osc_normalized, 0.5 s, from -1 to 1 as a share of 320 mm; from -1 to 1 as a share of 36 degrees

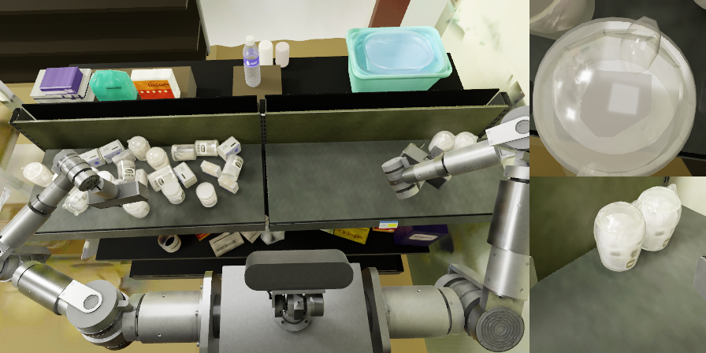R 496 -512 148, 65 -60 -46, -68 -73 0, 80. L 376 501 81, 21 3 -98, 18 -98 0, 80. Camera -47 39 1086, 45 1 -89, -2 -100 -2

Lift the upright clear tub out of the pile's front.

[0.000, 0.000, 0.000, 0.000, 0.000, 0.000, -0.99, 0.000, 0.001, -0.014, -0.005, -0.009, 0.008, -0.87]
